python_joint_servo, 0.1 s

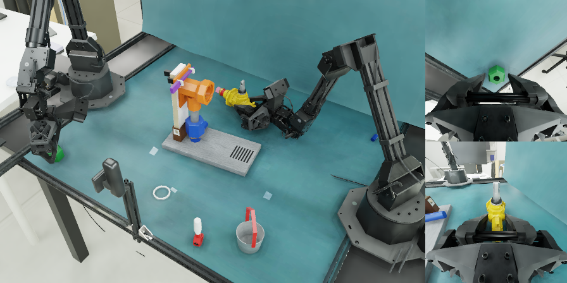R joints -26 40 33 -16 -69 7, 192 24 31, 22 97 -11, 98 -22 -1, 40. L joints -66 3 41 1 46 -109, -266 353 27, -1 0 -100, -74 -67 0, 61. Camera -682 -439 796, 61 40 -69, 55 -84 0
right.servo_j([-0.454, 0.694, 0.577, -0.274, -1.198, 0.123])
right.gripper.move(0.040)
left.servo_j([-1.153, 0.047, 0.715, 0.021, 0.806, -1.911])
left.gripper.move(0.061)

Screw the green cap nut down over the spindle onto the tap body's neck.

right.servo_j([-0.453, 0.691, 0.581, -0.281, -1.191, 0.128])
right.gripper.move(0.000)
left.servo_j([-1.153, 0.057, 0.719, 0.022, 0.792, -1.913])
